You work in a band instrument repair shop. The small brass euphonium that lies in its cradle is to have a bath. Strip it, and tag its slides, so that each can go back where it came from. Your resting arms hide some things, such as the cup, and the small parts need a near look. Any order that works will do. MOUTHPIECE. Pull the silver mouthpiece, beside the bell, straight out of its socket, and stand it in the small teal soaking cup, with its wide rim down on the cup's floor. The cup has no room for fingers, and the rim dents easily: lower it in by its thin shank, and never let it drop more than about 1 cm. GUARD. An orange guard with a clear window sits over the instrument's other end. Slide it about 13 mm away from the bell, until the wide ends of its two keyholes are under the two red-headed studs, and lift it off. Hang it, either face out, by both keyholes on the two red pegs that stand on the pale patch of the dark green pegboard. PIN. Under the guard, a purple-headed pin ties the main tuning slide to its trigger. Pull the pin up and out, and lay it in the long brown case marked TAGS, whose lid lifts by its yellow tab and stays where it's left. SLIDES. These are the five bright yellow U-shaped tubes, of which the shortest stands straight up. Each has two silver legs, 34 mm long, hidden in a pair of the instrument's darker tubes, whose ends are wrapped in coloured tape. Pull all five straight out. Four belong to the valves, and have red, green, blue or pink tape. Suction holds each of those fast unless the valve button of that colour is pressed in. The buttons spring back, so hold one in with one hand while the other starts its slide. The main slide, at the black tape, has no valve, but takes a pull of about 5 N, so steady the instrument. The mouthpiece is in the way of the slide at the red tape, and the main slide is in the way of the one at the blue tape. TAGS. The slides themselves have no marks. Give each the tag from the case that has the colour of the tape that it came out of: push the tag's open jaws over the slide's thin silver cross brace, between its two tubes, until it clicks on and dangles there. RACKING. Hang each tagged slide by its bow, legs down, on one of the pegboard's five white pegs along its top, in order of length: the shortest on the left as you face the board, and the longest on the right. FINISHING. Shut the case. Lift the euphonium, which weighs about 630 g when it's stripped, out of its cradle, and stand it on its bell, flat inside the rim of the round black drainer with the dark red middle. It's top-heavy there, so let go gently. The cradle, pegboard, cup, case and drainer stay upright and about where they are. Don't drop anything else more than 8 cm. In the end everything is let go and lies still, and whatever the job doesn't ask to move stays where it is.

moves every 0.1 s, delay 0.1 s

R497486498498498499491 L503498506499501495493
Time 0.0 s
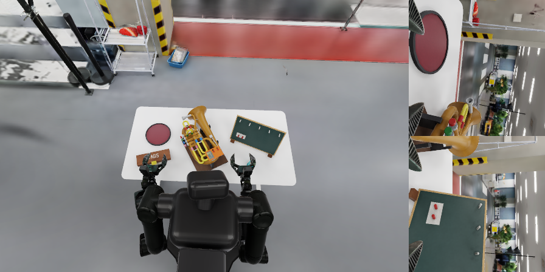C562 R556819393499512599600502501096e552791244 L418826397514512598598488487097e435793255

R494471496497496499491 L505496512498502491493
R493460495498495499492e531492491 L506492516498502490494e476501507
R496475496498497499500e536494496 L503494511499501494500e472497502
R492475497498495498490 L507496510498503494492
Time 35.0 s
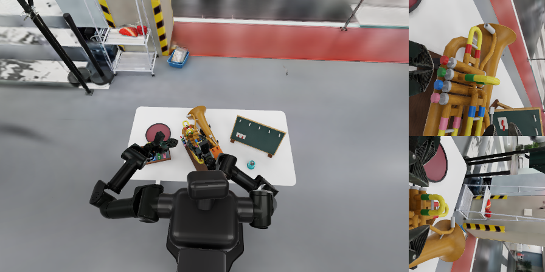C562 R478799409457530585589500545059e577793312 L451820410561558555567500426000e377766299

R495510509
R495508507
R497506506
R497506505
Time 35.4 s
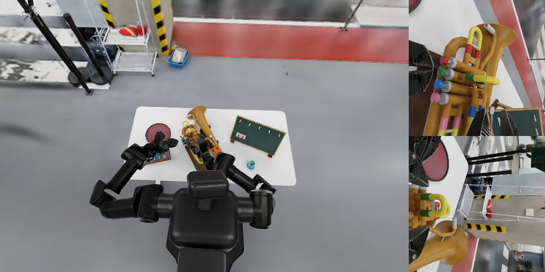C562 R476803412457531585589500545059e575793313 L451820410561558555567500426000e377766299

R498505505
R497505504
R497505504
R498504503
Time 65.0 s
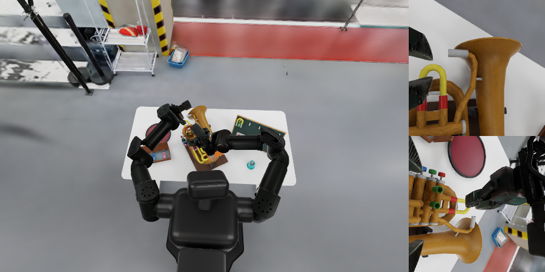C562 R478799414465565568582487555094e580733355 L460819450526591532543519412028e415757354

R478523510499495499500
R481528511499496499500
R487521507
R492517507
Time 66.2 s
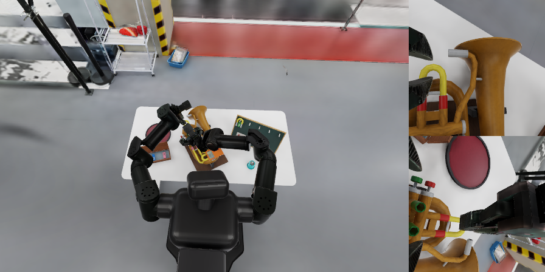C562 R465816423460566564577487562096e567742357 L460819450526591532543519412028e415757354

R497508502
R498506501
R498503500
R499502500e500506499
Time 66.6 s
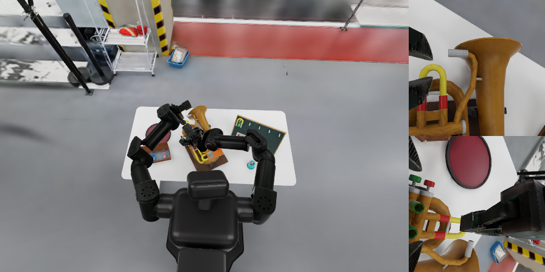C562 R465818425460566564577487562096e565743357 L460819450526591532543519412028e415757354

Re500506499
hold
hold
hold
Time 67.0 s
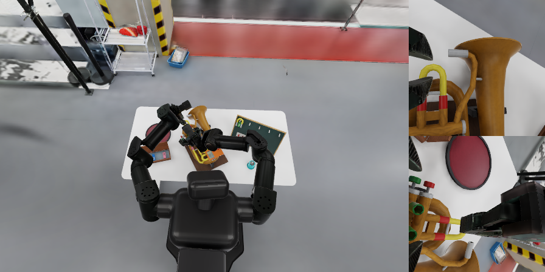C562 R464818424460566564577487562096e565744357 L460819450526591532543519412028e415757354

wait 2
R497508508 L500504501
R494514515 L501507502
R494514513 L501507502
R493512510 L501503501
R493511509
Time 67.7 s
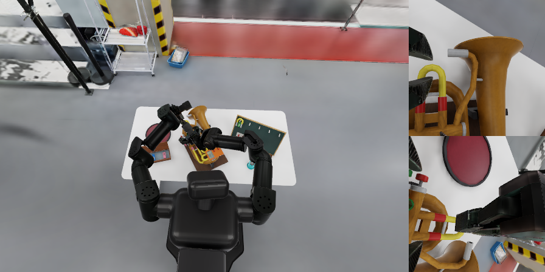C562 R463822430460566564577487562096e561746357 L460821451526591532543519412028e416757354

R494509506
R495508505e493510497
R496506504e494510497
R500504503
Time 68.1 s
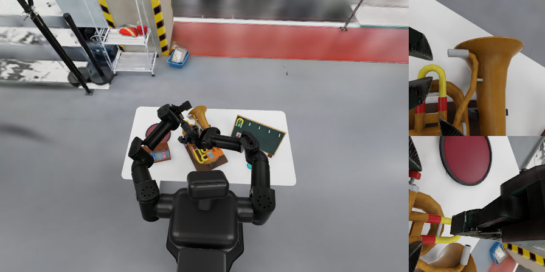C562 R461826433460566564577486562096e557749357 L460821451526591532543519412028e416757354

R504501503
R506500503
R508500504
R505500503
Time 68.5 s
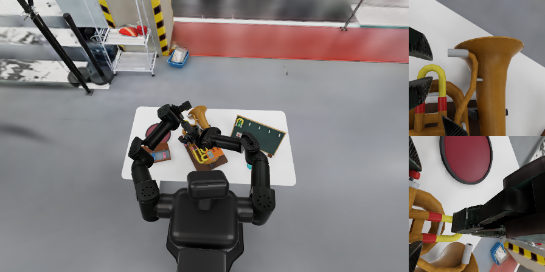C562 R462826434460566564577487562096e558750356 L460821451526591532543519412028e416757354

R502500502
hold
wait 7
L500505501
L499509501
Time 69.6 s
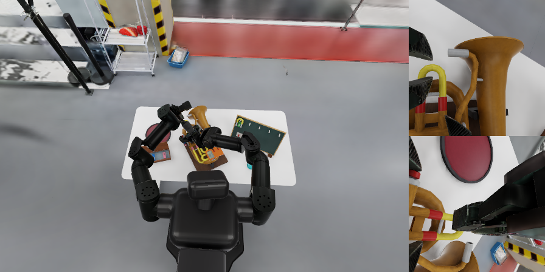C562 R463826434460566564577487562097e558749356 L460821451526591532543519412028e416757354

L499507499
L500505500
L501506502
L501506501
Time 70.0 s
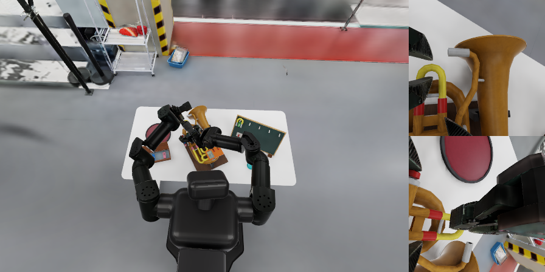C562 R463826434460566564577487562097e558749356 L460823452526591532543519412028e417758354

L501506501
L501507501
L500507501
L499504500500500500479
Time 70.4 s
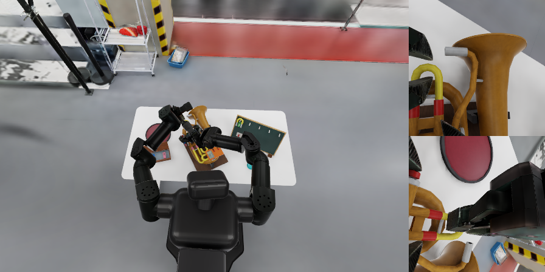C562 R463826434460566564577487562097e558749356 L461825453526591532543519412028e419759354

L498503499500500501479
L498502499500500501485
L498502498499500500492
L498502498499500500492
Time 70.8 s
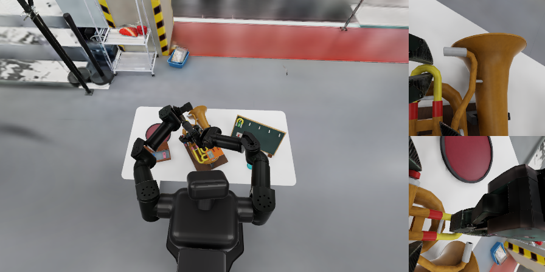C562 R463826434460566564577487562097e558749356 L462826453526591533543520412015e419759354

L498502498499500500492
L498502498
L498502498
L499501498
L499501499
L499501499
L499501499
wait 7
L498501500
L498501500
L496500503
L495500506
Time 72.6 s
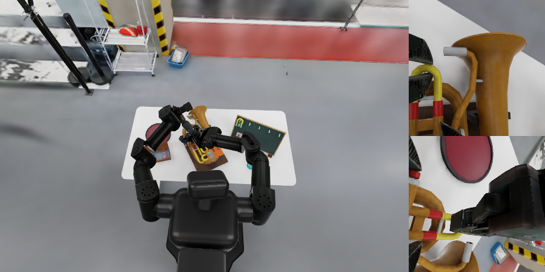C562 R463826434460566564577487562097e558749356 L462826453527591532542519411015e419759355

L494500508
L493500509
L493499507
L493499505
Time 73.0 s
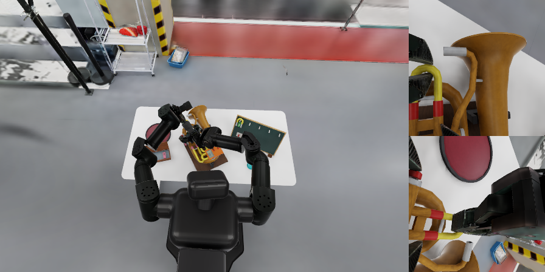C562 R463826434460566564577487562097e558749356 L461826454528591531542517411015e420758356

L494499505
L494499505
L494499505
L494499505
L494499505
L494499505
L494499505
L494499505
L494499505
L494499505
L494499505
R501500500 L494498504
L494498504
L494497504
L495497503
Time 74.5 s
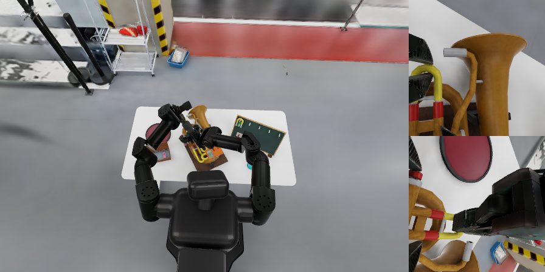C562 R463826434460566564577487562097e558749356 L461826454527591531542518411015e420757356

L496496502
L496496502
L496496502
L497497502
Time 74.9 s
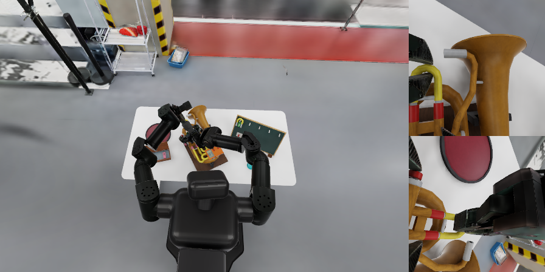C562 R463826434460566564577487562097e558749356 L460826454527591531542518411015e420757356

L497497502
L497497502
L497497502
L498497502
L498497502
L498497502
L498497502
L498497502
L498497502
L498497502
L498497502
L496498504
L495498507
L495498508
L497498507
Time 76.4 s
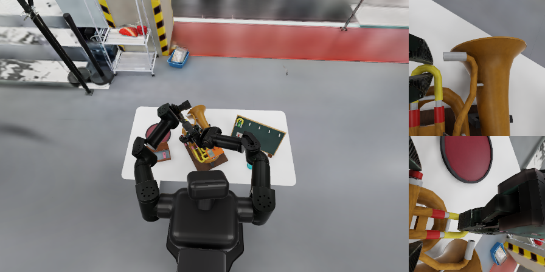C562 R463826434460566563577487562097e558749356 L459826456526591532543519412015e421757356

L499498505
L500499502
L502499501
L502499501
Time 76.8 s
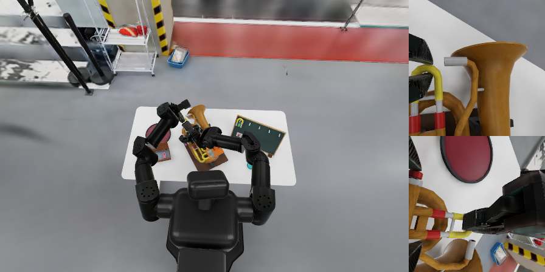C562 R463826434460566563577487562097e558749356 L458825457526591532543519412015e422756357

L502499501
L502499500
L502499500
L502499500
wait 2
L499500503
L498500506
L497500506
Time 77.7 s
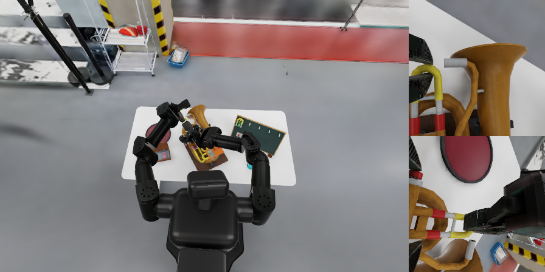C562 R463826434460566563577487562097e558749356 L457825458526591532543519412015e422755357

L497499506
L497500506
L497500507
L499500504
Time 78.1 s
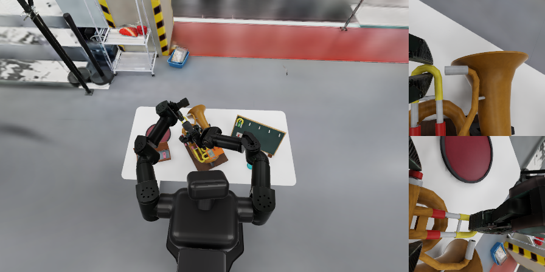C562 R463826434460566564577487562097e558749356 L456825461526591532543519412014e424754358

L502499501
R498500498 L505499500
R498500498 L504499500
R498500499 L504499500
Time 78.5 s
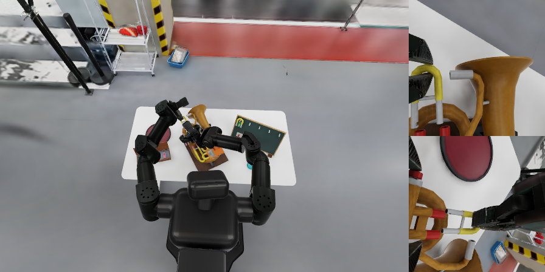C562 R463826435460566564577487562097e558749356 L455825462525591532543519412014e425753359

R499500499 L503500500
L502500500
hold
hold
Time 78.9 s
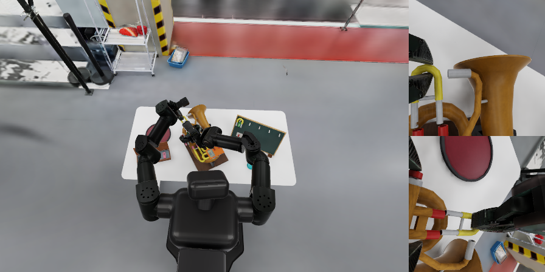C562 R463826435460566564577487562097e559749356 L456825462526591532543519412014e425753359

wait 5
R498491491 L498488498
R497481482 L496476497
R505468475501498502500 L495467500
R514457473502496504500 L496465501
R522461475504493509494 L497462499500499499490
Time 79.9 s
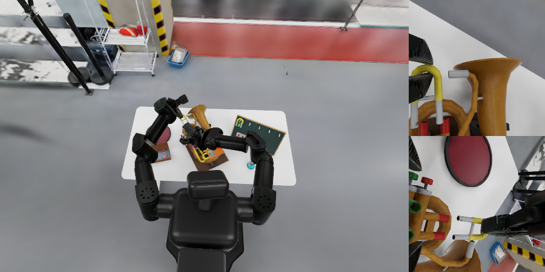C562 R466819426459565564576487563097e567747355 L455816461526591531543518411014e422750359

R523466477506490513494e563504479 L497460498499499498490
R527476478505490513491e560508474 L501468492496497494490
R524478478504491513493 L504477486493495490490
R517483485503494509500 L502487488494496492490
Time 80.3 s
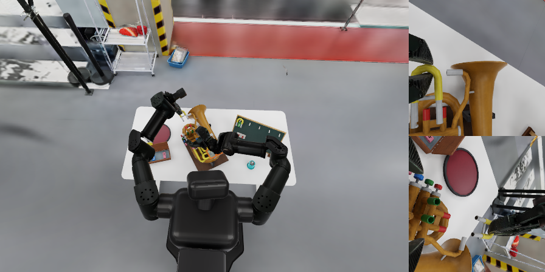C562 R475806417440552561568493573090e590746347 L456803457532591527546511412014e419745360

R517485485502493508494 L502491489494496492490
R518480482504491511495 L505494484491495489490
R518485487503494509500 L502496488493495491490
R518487485503494509494 L501496488494495492490
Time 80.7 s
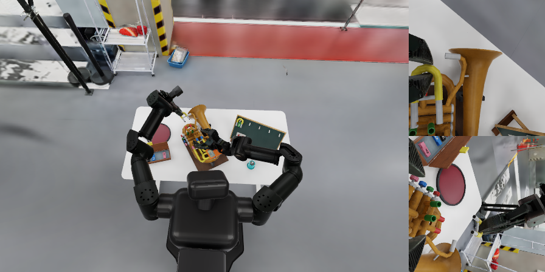C562 R483799410428540556561497579083e604746337 L458799452542589519551494414014e418744360

R519479482505491511495 L505496483492495489490
R518487486503494508500 L503497487493496491490
R518486487503494508494 L502498487493495492490
R518480482504491511495 L505497484491494489490
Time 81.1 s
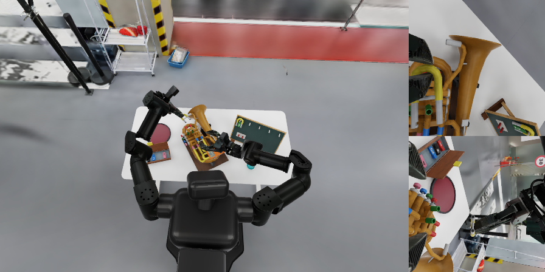C562 R490793404418527550552500586078e612747327 L460797446553584513554479419014e416745359

R519486488503494508500e513505478 L503497487493496491490
R519487488503494508494e511505480 L502497487493496491490
R520478484504492512495 L505496483491495489490
R519485490503495508500 L503498487493495492490
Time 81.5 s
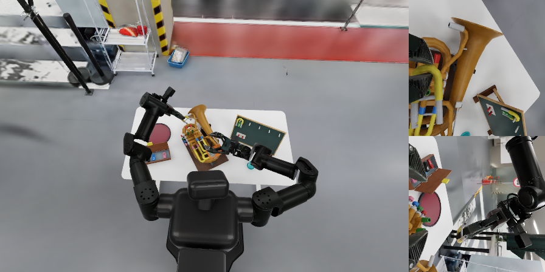C562 R497785396409512540541501591072e617748319 L463796439564577507554461426014e414746358

R514485489504494509492 L504497486493495491490
R512475483506490513493 L506495481490494487490
R494486495503494508492 L504496482490495488490
R474494508501499503495 L504497485492496490490
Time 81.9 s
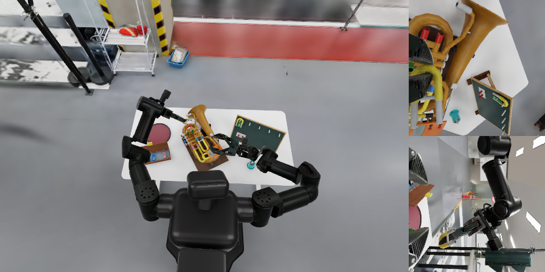C562 R502779390405497531531501595065e618749315 L465794433574567502552444436014e412749356

R462491508 L504497486493495491490
R476493505 L501499491495497495490
R491493502 L502498488494496492490
R498496502 L506495482490494488490
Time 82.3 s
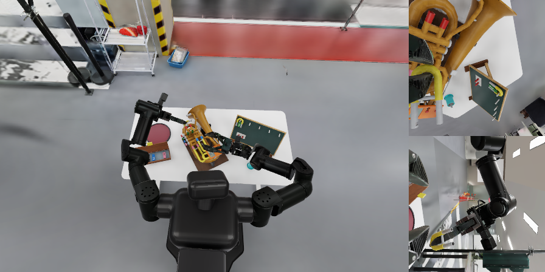C562 R492778393405495530530501595061e614752321 L468792427582558500548432444014e410753354

R499496501 L505497479489494486490
R499496501 L506496479489494486490
R498496501 L507496478488493486490
R499496501 L503495479488493486490
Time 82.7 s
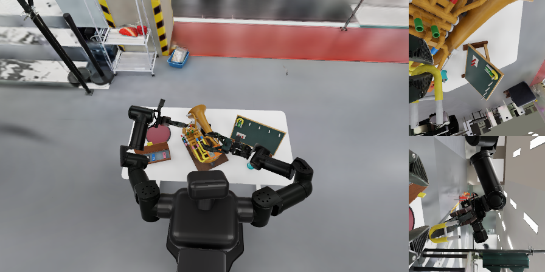C562 R492777393405495530530501595061e614752321 L472790419591541499537417459014e407758349

R499498501 L503495477487493485490
L503498477487493486490
L504499478488493487490
L504500478488494486490
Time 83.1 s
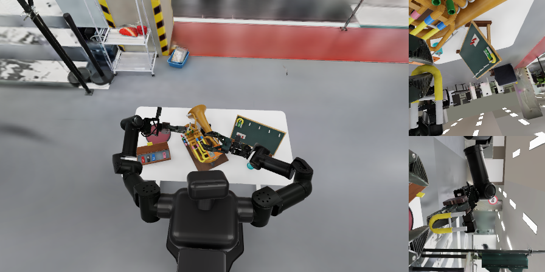C562 R492777393405495530530501596061e614752322 L475786410598521503521405477014e400763341

L508499476488494486490
L513499475488494487490
L508502484493497492490e486509475
L510506488497500498490e484496485
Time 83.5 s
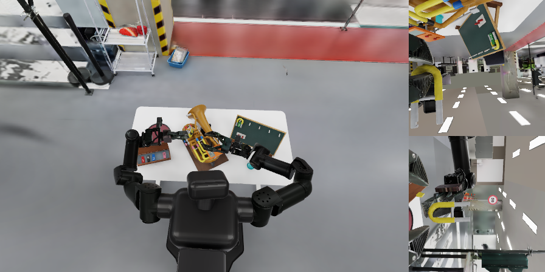C562 R492777393405495530530501596061e614752322 L479783402600502509503400494014e398774331

L514505489
L517504488
L512503492499500500490
L510501494e493498493
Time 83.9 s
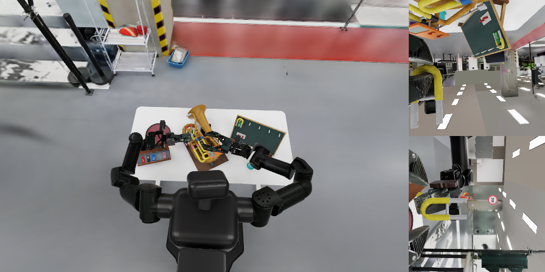C562 R492777393405495530530500596061e614752322 L484784399600502509502400495014e395774327

L508502494e492496495
L507503493
L507501495
L506502495
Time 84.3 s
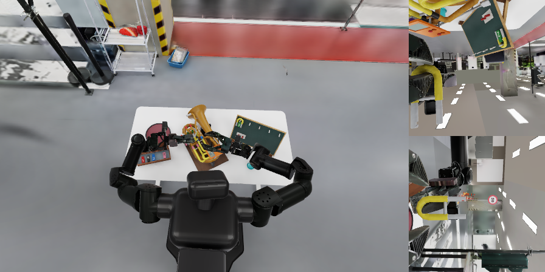C562 R492777393405495530530500596061e614752322 L487784397600502509502400496014e393774325

L506501496
L504501497
L502501498
Le496497499
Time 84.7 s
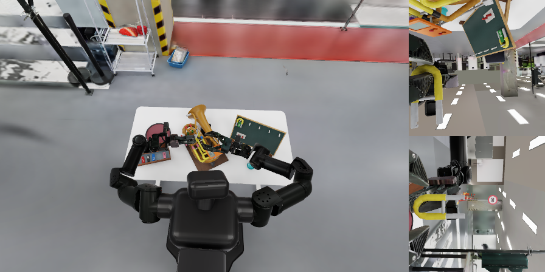C562 R492777393405495530530500596061e614752322 L489784396600502509502400496014e393774324

Le496497499
hold
hold
hold
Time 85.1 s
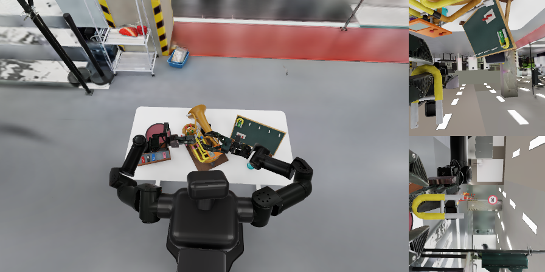C562 R492777393405495530530500596061e614752322 L489785395600502509503400496014e393774324

R493499503500499499495
R488499505500500499495
R487498505500500499500
R491500503
R493499503
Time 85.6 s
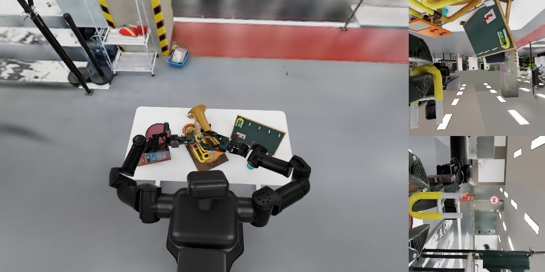C562 R488777395404496529529500596057e612753324 L489785395600502509503400496014e392773324

R493500503
R492500502
R493500502
R493500502
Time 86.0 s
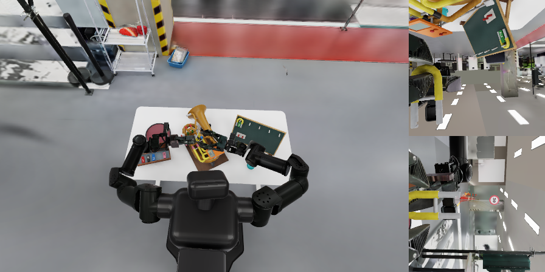C562 R485776396404496529529500596057e610753326 L489785395600502509503400496014e392773324

R495500502
R497500501500500499475
R499500501500500499475
R500500500500500500482
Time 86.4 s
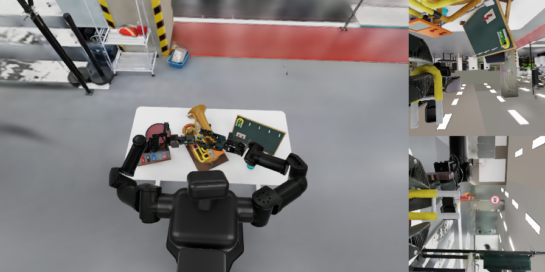C562 R483777397405497529530500596048e609753327 L489785396600502509503400496014e392773324

R500500500500500500488
R500500500500500500488
R500500500500500500488
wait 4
L500500499500500499514
L500500499500500499513
L500500499500500500511
